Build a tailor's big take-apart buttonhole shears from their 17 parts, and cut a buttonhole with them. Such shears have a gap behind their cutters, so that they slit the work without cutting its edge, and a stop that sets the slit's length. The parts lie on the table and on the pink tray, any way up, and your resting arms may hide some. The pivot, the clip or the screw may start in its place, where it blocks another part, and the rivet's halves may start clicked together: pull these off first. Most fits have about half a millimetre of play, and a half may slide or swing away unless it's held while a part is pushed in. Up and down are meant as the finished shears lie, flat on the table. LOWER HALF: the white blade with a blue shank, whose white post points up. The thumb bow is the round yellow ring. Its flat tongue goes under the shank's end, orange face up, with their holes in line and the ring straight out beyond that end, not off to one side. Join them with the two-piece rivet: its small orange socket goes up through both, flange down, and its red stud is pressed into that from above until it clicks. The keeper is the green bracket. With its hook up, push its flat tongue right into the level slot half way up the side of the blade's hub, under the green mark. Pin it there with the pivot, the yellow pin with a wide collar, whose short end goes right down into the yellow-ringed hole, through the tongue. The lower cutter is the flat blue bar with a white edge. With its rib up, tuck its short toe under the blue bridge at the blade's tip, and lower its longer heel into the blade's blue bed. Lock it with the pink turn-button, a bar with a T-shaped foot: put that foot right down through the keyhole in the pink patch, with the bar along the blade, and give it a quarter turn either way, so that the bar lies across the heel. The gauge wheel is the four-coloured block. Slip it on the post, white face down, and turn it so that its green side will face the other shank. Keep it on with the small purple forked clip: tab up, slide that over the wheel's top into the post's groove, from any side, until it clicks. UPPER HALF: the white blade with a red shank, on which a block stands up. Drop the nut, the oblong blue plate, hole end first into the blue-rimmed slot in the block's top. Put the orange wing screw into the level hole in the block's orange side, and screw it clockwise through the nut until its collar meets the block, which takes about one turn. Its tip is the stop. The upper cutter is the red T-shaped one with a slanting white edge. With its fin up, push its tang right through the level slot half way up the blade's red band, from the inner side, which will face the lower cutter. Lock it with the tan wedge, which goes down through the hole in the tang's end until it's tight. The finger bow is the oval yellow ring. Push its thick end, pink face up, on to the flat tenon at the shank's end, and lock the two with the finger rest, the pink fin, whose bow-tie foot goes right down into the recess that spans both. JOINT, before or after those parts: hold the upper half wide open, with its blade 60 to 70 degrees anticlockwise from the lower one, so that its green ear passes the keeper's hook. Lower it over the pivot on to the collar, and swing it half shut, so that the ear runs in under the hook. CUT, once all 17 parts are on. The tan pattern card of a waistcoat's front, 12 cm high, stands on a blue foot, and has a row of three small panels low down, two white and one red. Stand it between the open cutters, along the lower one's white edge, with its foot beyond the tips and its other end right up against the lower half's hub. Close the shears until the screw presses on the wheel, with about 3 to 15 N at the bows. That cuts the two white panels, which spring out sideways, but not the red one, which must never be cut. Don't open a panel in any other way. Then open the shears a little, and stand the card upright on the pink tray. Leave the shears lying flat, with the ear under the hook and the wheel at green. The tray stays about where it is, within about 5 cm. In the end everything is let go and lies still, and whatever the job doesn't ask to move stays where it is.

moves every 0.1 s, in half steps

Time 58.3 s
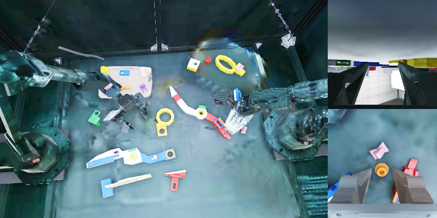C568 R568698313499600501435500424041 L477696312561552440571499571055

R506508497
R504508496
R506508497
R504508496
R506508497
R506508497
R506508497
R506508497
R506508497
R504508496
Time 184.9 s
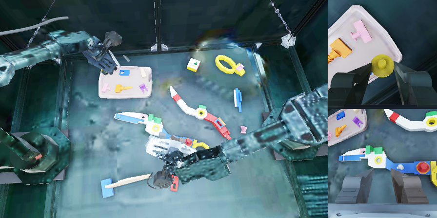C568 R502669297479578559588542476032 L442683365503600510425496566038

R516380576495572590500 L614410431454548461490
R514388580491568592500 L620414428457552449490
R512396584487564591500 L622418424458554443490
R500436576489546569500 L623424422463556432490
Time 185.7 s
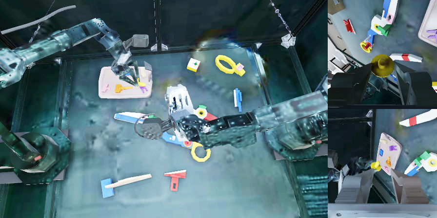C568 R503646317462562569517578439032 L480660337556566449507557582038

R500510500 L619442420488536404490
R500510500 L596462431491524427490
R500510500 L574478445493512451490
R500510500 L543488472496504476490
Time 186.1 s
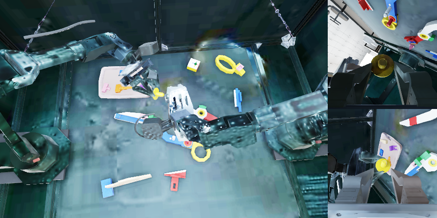C568 R503646317462562569517578440032 L494655325567539437541552575038

R500510500 L521492492499500488490
R500510500 L508494501501500492490
R500510500 L506494505501500494490
R500510500 L506492505
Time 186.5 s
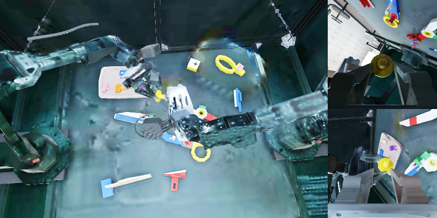C568 R503646317461561569517578440032 L495655324568537436542552575038

R500510500 L506492505
R500510500 L505492507
R500508500 L505492507
R500506498 L505492507
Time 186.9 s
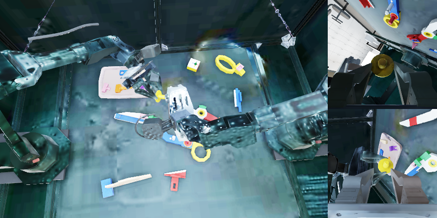C568 R503646317461561569517578440032 L495655324568537436542552575038

R500506498 L505490507501498494490
L505490507501498494490
L505490507
L503490506
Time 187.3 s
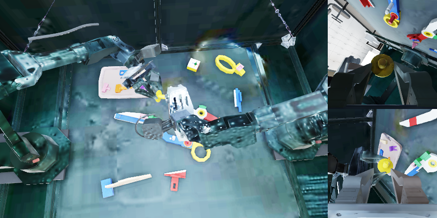C568 R503646317461561569517578440032 L496655324568536436542552574038

L504492504
L503490506
L505490507
L505490507
L505490507
L505490507
R493518505501502506500 L503490506
R487532509501504508500 L503492506
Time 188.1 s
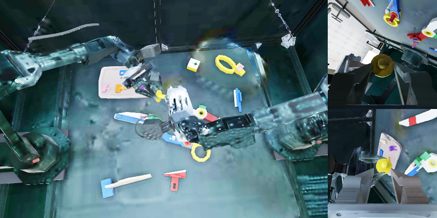C568 R502647317461561569516579440032 L496655324568536436542552574038

R487532509501504508500 L503494506
R488526515501504506500 L501494506
R490520521 L501494506
R490514521502502504500 L501494506
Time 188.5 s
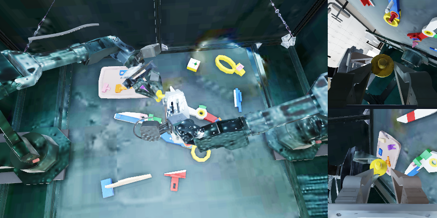C568 R500653318460558570512580441032 L496655324569536436542552574038

R492510521 L501494506
R494508519 L501494506
R494508519 L501494506
R494510521 L501494506
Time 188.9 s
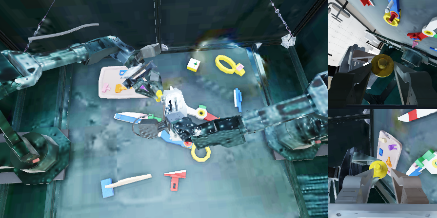C568 R499655320459558571511580441032 L496655324569535436542552575038

R494508521 L501494506
R494506517 L502496504
R497502512 L502496504
R499500508
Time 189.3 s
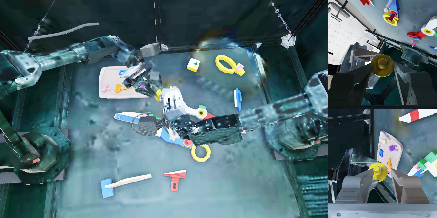C568 R498656322459557571511580441033 L496654324569535437543551575038

R499500506
R499500506
hold
hold
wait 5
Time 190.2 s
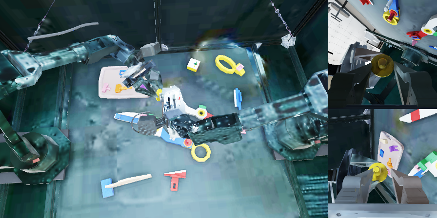C568 R498656323459557571510580441033 L496654324569535437543551575038

R500498500500502502473
R498498500500502502473
R500500496500500500484
R501504492498500498494 L500494498
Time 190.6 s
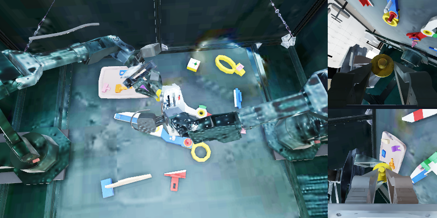C568 R497655324459556572509581442013 L496655324569536437543551575038

R501504492498500498494 L500494500
R501504492498500498494 L500494500
R501504492 L500494500
R501504492 L500494500
R501504492 L502494500
R503506492 L500494498
R501506492 L500496500
R501506492 L500496500
R501506492 L500496498
R501506492 L500496500
R501506492 L500496500
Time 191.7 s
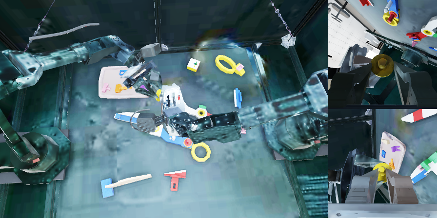C568 R497655324460557572509581441013 L496655324569536437543551575038

R501504492 L500496500
R501504494 L500496500
R501504494 L500496500
R501504494 L502498500
R501504494 L502502498
R501506494 L502502498500500500517
R501504494 L502502498500500500517
L500504498500502502512
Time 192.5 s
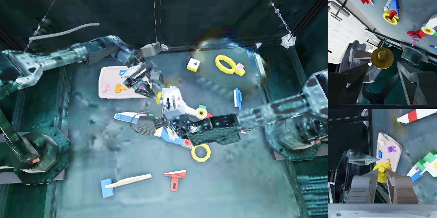C568 R498657322461559571510579440013 L497654324570534437543551575053

R499490506 L498506498
R501490510 L498506498
R499490508 L496510498
R499492508 L496510498
R499492508 L496510498
R499490508 L496510498
R499492508 L483502512
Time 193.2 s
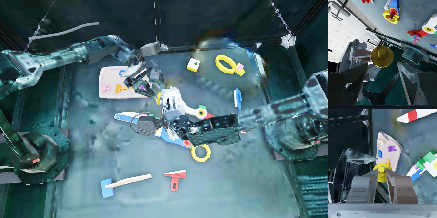C568 R498657322461559571510579440013 L497654324569534437543551575054

R499492510 L469494527502500502500
R499492508 L462488536
R501492508 L460486536
R518502498510486483490 L474492519
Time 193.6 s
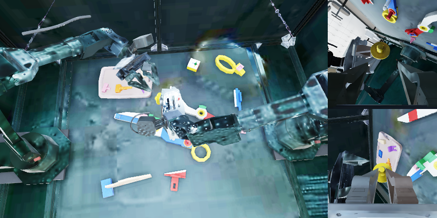C568 R498657322461558571513580441013 L491651330570533437543550575054

R537514488516474461490 L487498505
R543530472523454436490 L494502497
R540538460526442418490 L496504496
R520548460527436410490 L496504496
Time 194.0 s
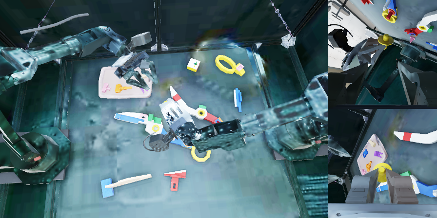C568 R504664318466565568562570464013 L490651331570533437543550575054

R502554460525434410490 L496504496
R471560465521432414490 L496504496
R451558469519432417490 L496504496
R432566473514436425490 L496504496
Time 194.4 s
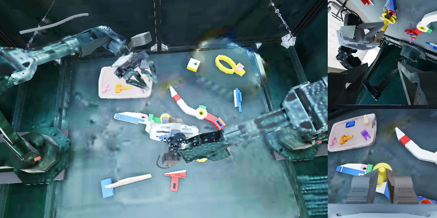C568 R501674312475572565595530502013 L490651331570534437543550575054

R422568478511442433490 L498504496
R441562488506464458490 L500502496
R466554501502484482490
R483528506500496496490
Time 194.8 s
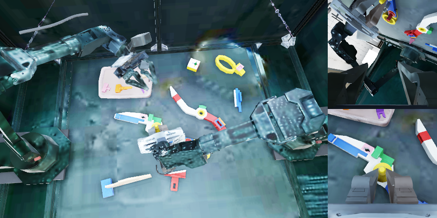C568 R492688308482576562596499529013 L490651331569535437543550575054

R489506507
R491490507
R491488507
R491488507
R491488507
R493490507
R493490507
R493490507
R493490509
R493490507
R493488507
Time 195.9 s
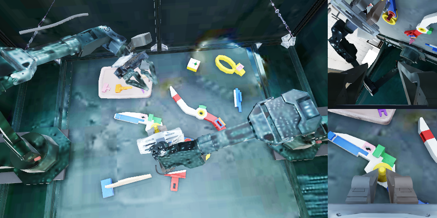C568 R491689308482576562596499530013 L490651331569535437543550575054

R495492508
R498494504
R498496502
R498496500
R498496500
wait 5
R502504500
R502510500498500498490
R502516502
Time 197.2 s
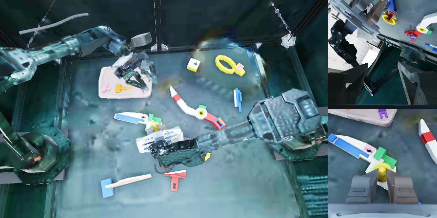C568 R491689309481576562595499530013 L490651331569535437543550575054

R502516502496502498490
R502514500
R502510500
R502510498
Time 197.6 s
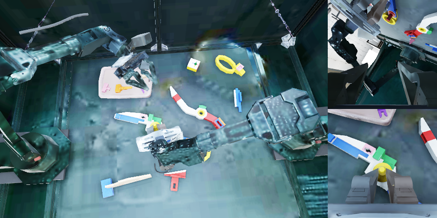C568 R491690309482577561596499529013 L490651331569535437543550575054

R502508498
R502508498
R502508498
R502508498
R502508498
R502508498
R502508498
R502508498
R502508498
R502508498
R502508498
R502504500
R500504500
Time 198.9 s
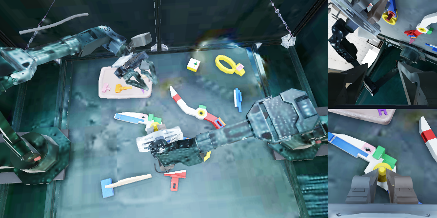C568 R491690309482577561596499529013 L490651331569535437543550575054

R500504500
R500502500
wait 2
R500500500
R502498500
R502506500
R502514500
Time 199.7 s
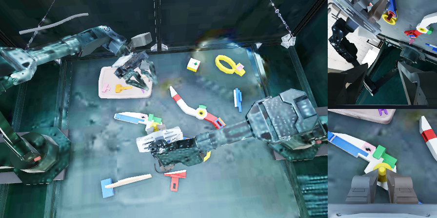C568 R491691309482577561596499529013 L490651331569535437543550575054

R502518500
R504516500
R504520498
R506520499
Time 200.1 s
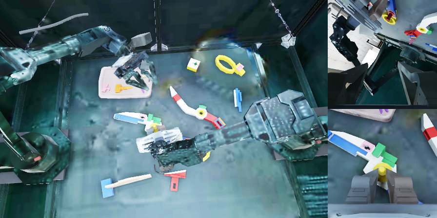C568 R490693309482577561596499529013 L490651331569535437543550575054

R506522497500498500490
R508518499
R508516499
R510514499
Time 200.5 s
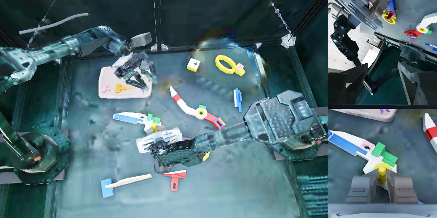C568 R490693309481577561596500530013 L490651331569535437543550575054

R510514499
R510514499
R510514499
R510514499
R508512497
R510512497
R510512497
R510512497
R510512499
R510514497
R510512499
R510512499
R510512499
R510518499
R513524495
R512526497
R512524497
R513524495497500494490
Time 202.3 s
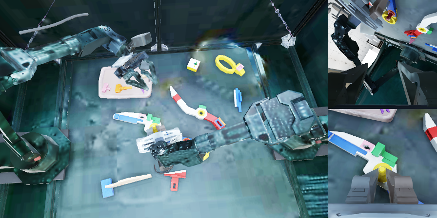C568 R490693309480576562596501529013 L490651331569535437543550575054

R511524495
R513524495
R515526495497500494490
R513524495499500494490
R513524495499500494490
R513524493497500494490
R513524495
R514526497499500494490
R513524495499500494490
R513524495497500494490
R515526495497500494490
R513524495499500494490
R513524495499500494490
R515528495497500494490
R515534495497500494490
R515532495499500494490
R515532495497500494490
R513530493
R515532495497500494490
R513530495
R513530495
R513530495
R515530495
R515530495
R515530495
R513530495
R513528495
R513530495
R515530495
R513530495
R515530495
R513530495
R515530495
R513530495
R515530495
R513530495
R506516497498500498490
R500502500500500500490
R502504500500500500514
R502506500500500498513
R504508498500500498511
R504504498
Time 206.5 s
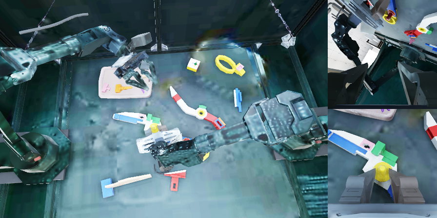C568 R490694309480577561596501530025 L490651331569535437543550575054

hold
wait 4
R503484494
R503466490
R503442490
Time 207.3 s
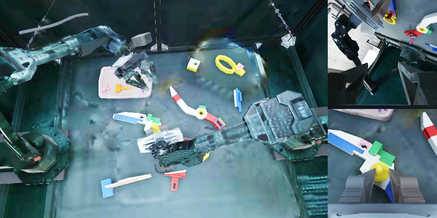C568 R491693309483577562596498529025 L490651331569535437543550575054

R499418490
R522422498495502506500
R549436509493506505500
R571454515494508501500
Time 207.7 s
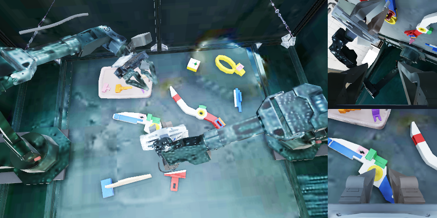C568 R496683309483578561596500527025 L490651331569535437543550575054

R578468520494508501500
R584480523494508499500
R586486525494510501500
R560488518496508502500
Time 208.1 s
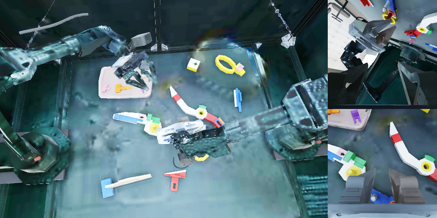C568 R510680313486579559597500522025 L490651331569535437543550575054

R560492520496508502500
R572496521496508500500
R582496525496508500500
R560496518496506500500
